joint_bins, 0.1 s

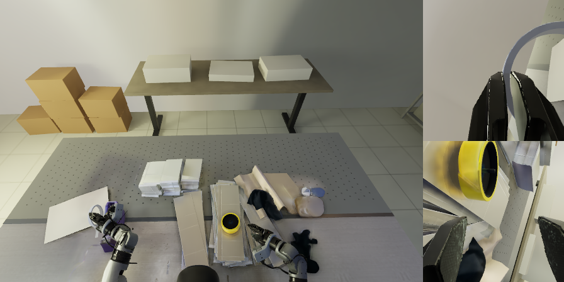R joints 2 -56 -26 -8 -7 -47 55, 268 -200 137, 63 63 -45, 33 32 89, 55. L joints -42 73 -26 4 -17 72 31, 327 466 210, 50 86 6, 32 -12 -94, 6. Camera -47 -27 1015, 70 -1 -72, -3 -100 -1

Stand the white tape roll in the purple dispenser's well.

128 128 128 128 128 128 128 174 119 112 119 143 137 130 136 0
